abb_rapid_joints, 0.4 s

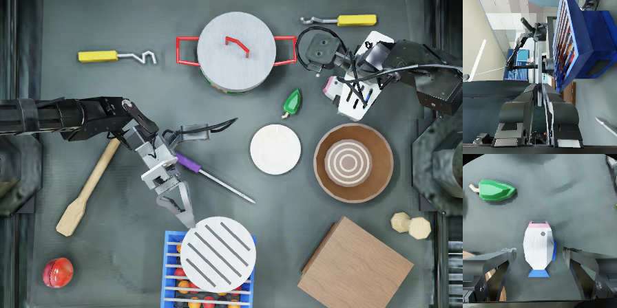R joints -35 -6 44 2 47 -10, 151 -235 46, 4 7 -100, 91 -42 0, 64. L joints 17 21 41 -107 80 64, -96 62 136, -82 -58 -1, 1 0 -100, 6. Camera -2 -3 844, 3 -1 -100, 0 -100 1
T_ROB_R: MoveAbsJ [-34.6,-5.7,43.8,1.8,46.6,-10.3], vmax, fine, tool0;
T_ROB_R: g_MoveTo 63.7;
T_ROB_L: MoveAbsJ [16.7,20.9,41.2,-107.1,80.2,63.8], vmax, fine, tool0;
T_ROB_L: g_MoveTo 5.9;

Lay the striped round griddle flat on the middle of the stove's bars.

T_ROB_R: MoveAbsJ [-34.9,-5.6,44.1,2.1,46.6,-10.4], vmax, fine, tool0;
T_ROB_R: g_MoveTo 63.8;
T_ROB_L: MoveAbsJ [19.1,24.3,45.9,-105.6,83.9,70.7], vmax, fine, tool0;
T_ROB_L: g_MoveTo 0.0;
